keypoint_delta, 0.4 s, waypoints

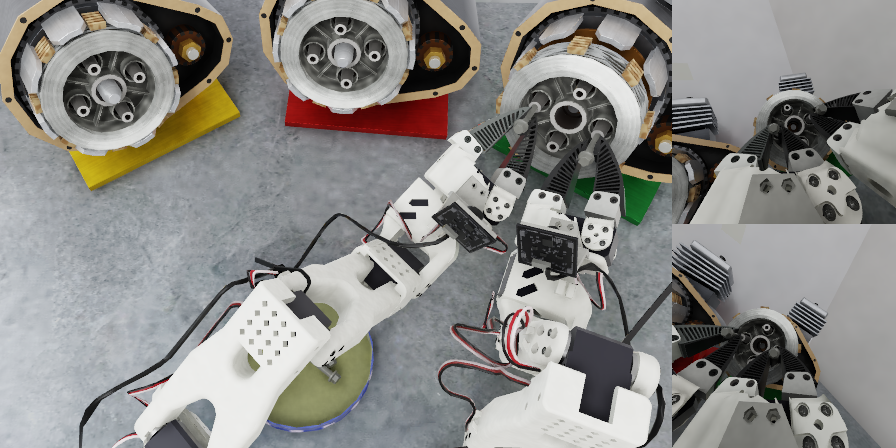R 211 416 255, 35 -25 90, 83 -37 -42, 4. L 163 425 282, 67 -40 62, 74 31 -60, 4. Camera 567, 1 91 42, 100 -1 0

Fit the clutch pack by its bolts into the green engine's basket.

R504503507504496496497500500 L505504506496497504502500498
